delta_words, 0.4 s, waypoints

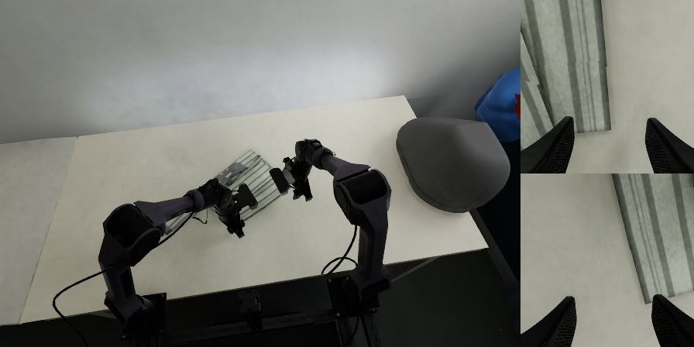R 95 901 472, -14 99 -4, -41 -2 91, 55. L -100 924 364, 13 99 3, 50 -4 -87, 54. Camera 968, -1 86 51, 100 2 0

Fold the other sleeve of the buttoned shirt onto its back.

R left 9 down 14 near 3 tipnear 3 ccw 5 close 1 L right 4 up 5 away 5 tipaway 1 tipright 1
